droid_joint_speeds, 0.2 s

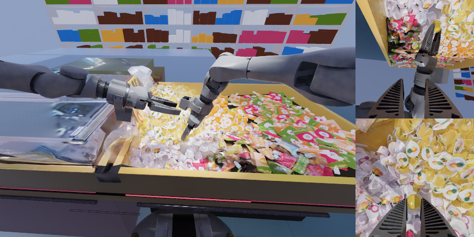R joints 23 -26 -100 -75 69 -59 28, 462 -14 124, 14 32 -94, 88 -47 -2, 34. L joints -61 64 152 -107 94 10 43, 370 36 340, 18 -91 -36, 98 21 -5, 55. Base. Camera -119 26 610, 84 0 -55, 0 -100 0

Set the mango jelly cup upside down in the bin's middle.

[-0.19, 0.11, -0.07, 0.05, -0.09, 0.14, -0.17, 0.73, 0.01, 0.00, 0.01, 0.00, 0.00, 0.00, 0.00, 0.53, 0.000, 0.000, 0.00]
